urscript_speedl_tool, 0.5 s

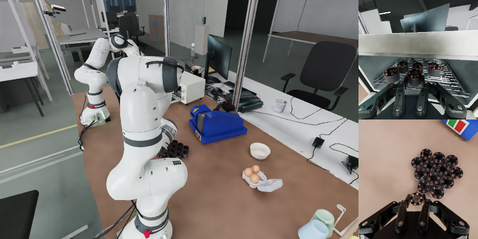R -114 813 840, 10 96 27, 94 0 -35, 42. L -41 769 1679, 62 29 73, 76 0 -65, 43. Camera 853, 0 55 83, 100 0 0

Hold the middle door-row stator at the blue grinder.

speedl(in_tool([-0.002, 0.001, 0.004, 0.00, 0.01, -0.01]), a=5) # right
rq_move(102) # right
speedl(in_tool([0.019, 0.001, -0.010, 0.00, 0.01, -0.01]), a=5) # left
rq_move(245) # left
